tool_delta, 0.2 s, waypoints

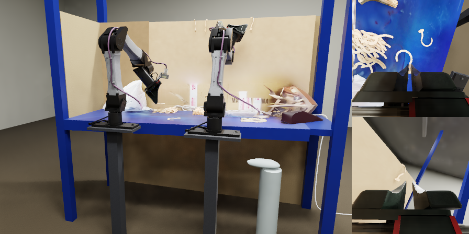R 379 -223 1451, 43 -78 45, 9 -46 -88, 18. L -108 180 1369, 63 78 -5, 0 -6 -100, 6. Camera 268, 0 19 98, 100 0 0

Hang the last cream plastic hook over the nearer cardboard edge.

R498497498501499500501 L506492493503501502494
